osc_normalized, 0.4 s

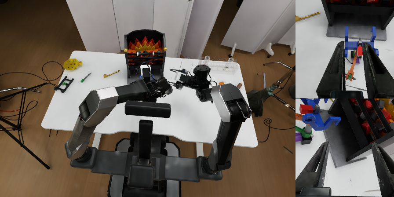R 401 -95 181, 46 84 -28, 80 -26 54, 58. L 330 37 229, 85 19 -50, 22 -98 -1, 25. Camera -163 -15 902, 50 3 -87, 8 -100 1

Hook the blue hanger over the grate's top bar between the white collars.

[0.000, 0.000, 0.000, 0.000, 0.000, 0.000, -0.24, -0.005, 0.018, -0.275, -0.012, -0.004, -0.008, 0.49]
